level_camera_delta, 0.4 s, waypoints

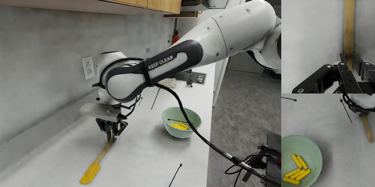R -115 433 420, -5 99 -14, -94 0 34, 19. Camera 456, 0 47 88, 100 -1 0

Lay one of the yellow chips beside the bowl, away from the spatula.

R648430513462466518501
